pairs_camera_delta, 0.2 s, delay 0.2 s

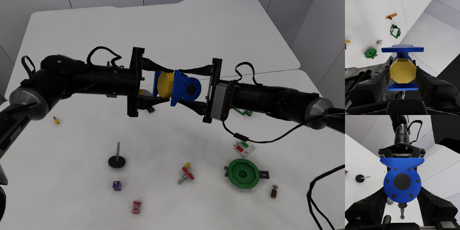R 23 -66 561, -95 -19 25, 13 -97 -22, 60. L -17 -68 545, 88 1 47, 13 -96 -23, 56. Camera 688, 0 -60 -80

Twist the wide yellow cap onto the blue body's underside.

R: position x=-2 y=+1 z=-2 rotation rx=+0.1 ry=-0.5 rz=-0.2 grip=-41 | L: position x=+5 y=+1 z=+2 rotation rx=-0.4 ry=+0.2 rz=+0.0 grip=-41
